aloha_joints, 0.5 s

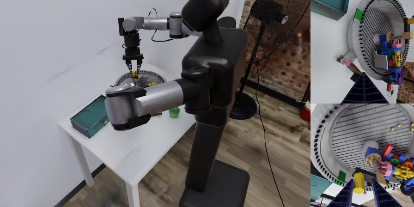R joints -86 -34 59 -37 -96 91 -11, 468 -127 187, -14 22 -97, -85 -53 0, 34. L joints -80 80 -95 -133 45 27 -17, 335 76 182, 37 -54 -76, 3 -81 59, 0. Camera -151 858 1044, 31 -65 -70, -90 -44 1
[-1.395, 1.403, -1.650, -2.329, 0.787, 0.474, -0.289, 0.00, -1.505, -0.594, 1.025, -0.651, -1.677, 1.593, -0.183, 0.33]

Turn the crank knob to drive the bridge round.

[-1.395, 1.403, -1.650, -2.329, 0.787, 0.474, -0.289, 0.00, -1.526, -0.593, 1.022, -0.633, -1.679, 1.611, -0.193, 0.33]
